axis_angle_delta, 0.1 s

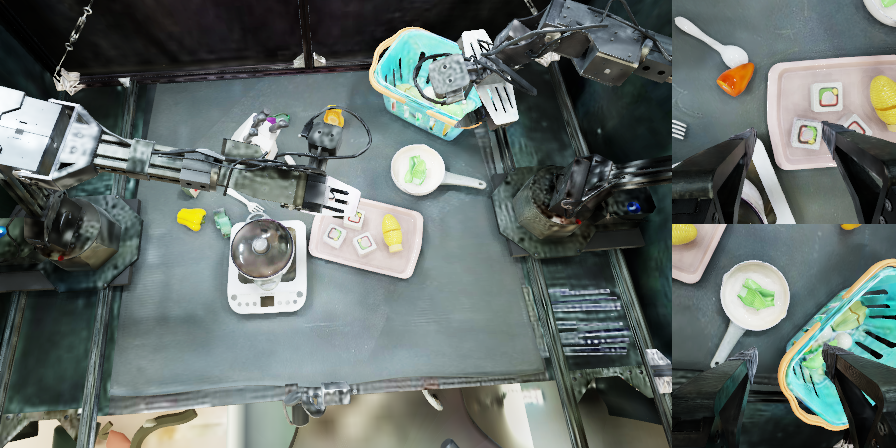R 126 -251 225, 17 30 -94, 95 22 24, 51. L 13 -9 122, 36 -16 -92, -34 -94 3, 52. Camera -300 -20 808, 36 -2 -93, -7 -100 -1

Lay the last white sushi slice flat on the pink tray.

right rotation: -0.32 0.45 -0.83 0.1; gripper: 5.2
left position: 0.0 0.2 -0.4; rotation: 0.91 -0.33 -0.27 0.6; gripper: 5.2
